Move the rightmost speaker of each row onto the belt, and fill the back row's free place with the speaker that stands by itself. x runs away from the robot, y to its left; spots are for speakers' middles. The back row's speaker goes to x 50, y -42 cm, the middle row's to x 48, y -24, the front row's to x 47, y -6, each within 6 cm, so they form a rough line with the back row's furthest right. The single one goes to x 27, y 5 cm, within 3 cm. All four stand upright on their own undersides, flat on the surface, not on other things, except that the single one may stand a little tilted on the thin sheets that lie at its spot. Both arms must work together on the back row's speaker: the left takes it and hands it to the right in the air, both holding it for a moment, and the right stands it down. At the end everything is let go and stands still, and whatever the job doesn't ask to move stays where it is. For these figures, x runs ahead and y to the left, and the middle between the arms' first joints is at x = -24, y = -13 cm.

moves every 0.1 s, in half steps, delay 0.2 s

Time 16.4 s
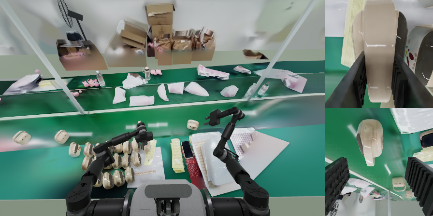C551 R593771431446582520466501406058e600753347 L455792389501600499401501483020e381742352

hold
hold
L498500501500500500539
L500500500500500500539
L500500500500500500528
L500500500500500500508
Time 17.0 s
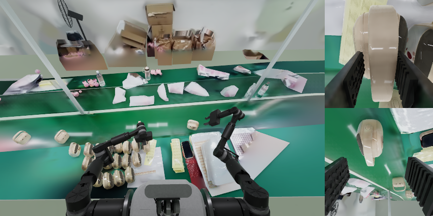C551 R593771431446582520466501406058e600753347 L455792390501600499402501483050e381741352

hold
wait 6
L500484500
L500468500
L494444495496498499500e521510500
L490424488489498497500e527512498
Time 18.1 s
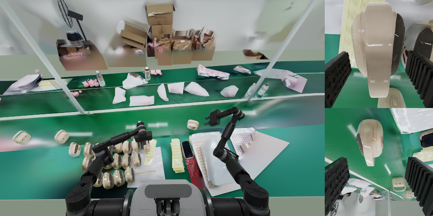C551 R593771431446582520466501406058e600753347 L454789390500600500402499482058e381741352

L484446467474496491500
L465470454462492491500
L447492443450490488500
L440504434443488486500e467532474
L442508438446488487500
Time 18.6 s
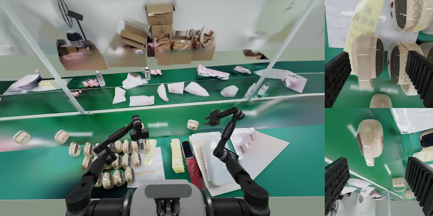C551 R593771431446582520466501406058e600753347 L447777380507596472403500478058e381743351

L450508444452490487500
L463506461466492491500
L474506475477494494500
L488504487489496497500
L495502497
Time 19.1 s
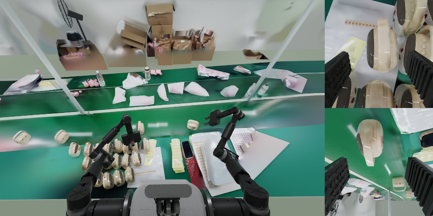C551 R593771431446582520466501406058e600753347 L435779367518578440404500471058e374749346

hold
hold
L504504499502500499500e492494500
L512516490504502499500e472478504
L516532478e450458507
L509546466e435444507
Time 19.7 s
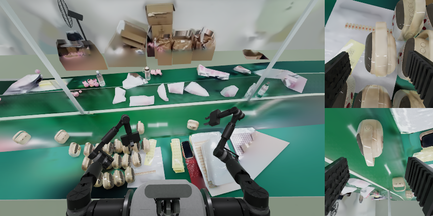C551 R593771431446582520466501406058e600753347 L437781365520577439405501469058e370747346

L497554457e434440503
L487552456497498503500e441448499
L484536469e461466497
L488514489e482486497
L495502497
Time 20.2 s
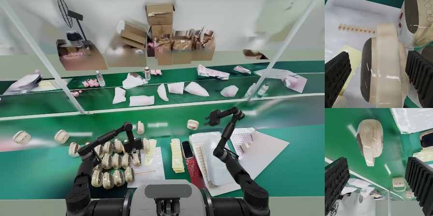C551 R593771431446582520466501406058e600753347 L438793356520576439405500469058e358737347

hold
hold
hold
L500500500500498500460
L500500500500498500460
L500500500500500500460
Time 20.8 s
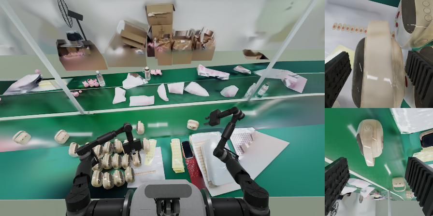C551 R593771431446582520466501406058e600753347 L437793356520577439405500469043e357735346

L500500500500500500476
L500500500500500500481
L500500500500500500481
L500500500500500500481
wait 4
L510482499
L518466499500496500490
L556450491500488500490e528524502
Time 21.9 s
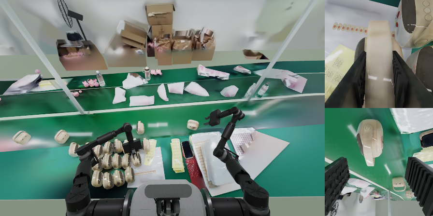C551 R593771431446582520466501406058e600753347 L438792355520576439405499469020e358736347

L590440485500480500490e545538505
L621444484501474496490
L629450490501468498490
L623460521501460498490e567534509
L616470551501452498490e572542503
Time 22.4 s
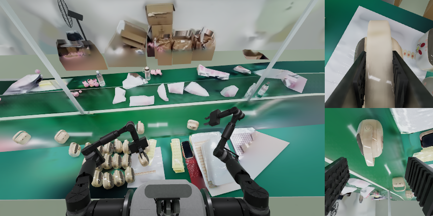C551 R593771431446582520466501406058e600753347 L461778354533577445415499448020e367740348

L607482572499448496490
L594490589499448498490
L583494600500446500490
L579496602500446500490e557516504
L577498602500448500490e563520502
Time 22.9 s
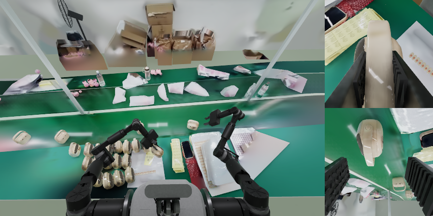C551 R593771431446582520466501406058e600753347 L487774374555576467449499414020e381744350

L582498598499448498490
L579498602499446498490
L577498602501448498490
L578498600502448499490
L579498602500448500490e593490503
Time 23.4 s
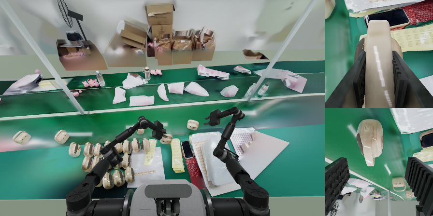C551 R593771431446582520466501406058e600753347 L506774403565576499499499400020e397744352

L577506602500450500490e601484501
L577514602499450498490
L556536594500462500490
L540554584500472500490
L517554556500484500490
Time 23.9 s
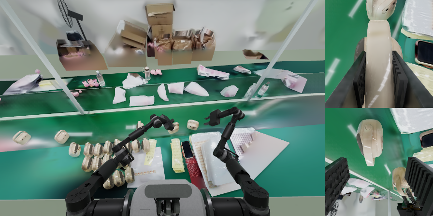C551 R593771431446582520466501406058e600753347 L523779430558577528544500410020e417740352

L506542527
L500522513
L499506502e499490504
Le495492506
hold
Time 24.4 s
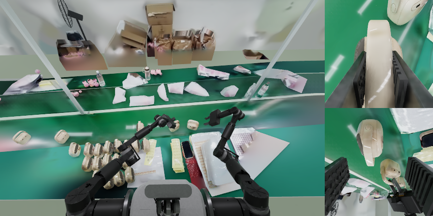C551 R593771431446582520466501406058e600753347 L525788439556577532550500413020e427737352

hold
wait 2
L500508500
L500516500
L500518500
L500518500
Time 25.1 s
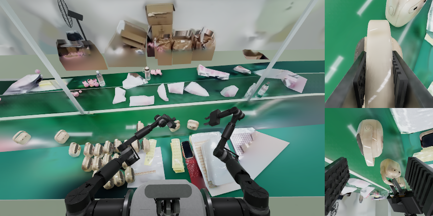C551 R593771431446582520466501406058e600753347 L525789439556576532550500414020e427736352

L500516500
L502514499
L501508498500500500525
L499502498500500500525
L500500500500500500517
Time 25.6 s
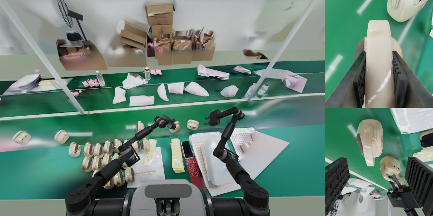C551 R593771431446582520466501406058e600753347 L525793439556577532550500414027e427737351

hold
hold
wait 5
L493484496500500500514
L485466492500500500514
L463438482500506500505
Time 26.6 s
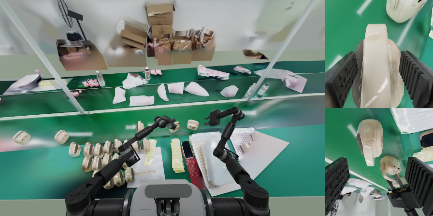C551 R593771431446582520466501406058e600753347 L525792438556576532550499414054e424738352

L445418471500512500500
L418432462501530498500
L398454452503546497500
L384470454501550498500
L384474449501552498500
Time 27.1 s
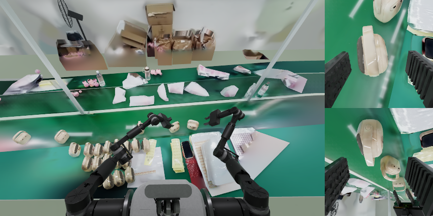C551 R593771431446582520466501406058e600753347 L510776428562576519529500404058e408738354

L386478449501552498500
L388478446499552498500
L392480441499550498500
L396484433499550498500
L400492424499548498500
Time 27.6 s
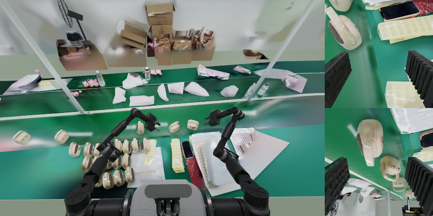C551 R593771431446582520466501406058e600753347 L482770412565574485478500403058e387737354

L404494418499546498500
L410500408498544499500
L412504403498542499500
L417510398499540498500
L421514392499540498500
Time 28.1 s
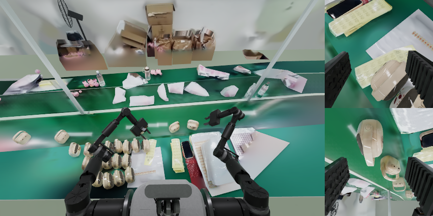C551 R593771431446582520466501406058e600753347 L458768388553573457438500422058e373738351

L424518387498538499500
L426518387498536501500
L424520387498538501500e437514463
L424518387498538501500e437510463
L428518394498534501500
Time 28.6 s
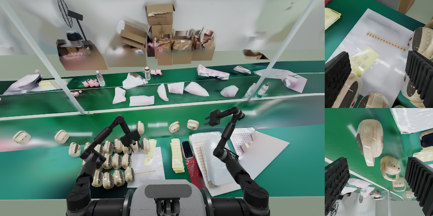C551 R593771431446582520466501406058e600753347 L439771359536571440414501449058e358744342

L437516402498532501500
L453512428498522501500
L469508453500514500500
L485504477500508500500e481490493
L496502493e490488501
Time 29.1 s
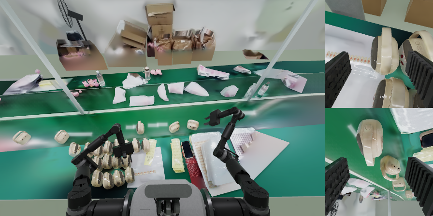C551 R593771431446582520466501406058e600753347 L425775338520571433404500471058e348746335

hold
hold
hold
L507520488e489494497
L516568457e470482490
L514604429e457476484
